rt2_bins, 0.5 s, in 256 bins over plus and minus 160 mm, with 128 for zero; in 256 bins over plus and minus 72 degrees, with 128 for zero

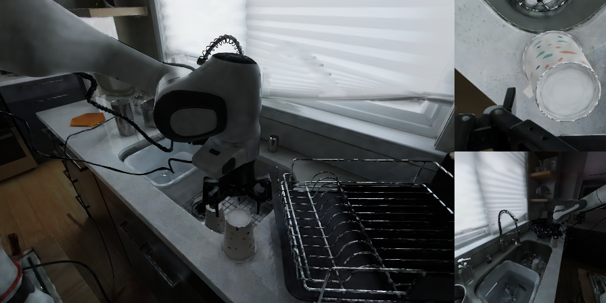R 431 -332 122, 1 0 -100, 68 -73 0, 88. Camera 126 -572 537, 64 55 -53, 64 -77 -3

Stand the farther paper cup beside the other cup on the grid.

0 129 126 119 128 128 128 0
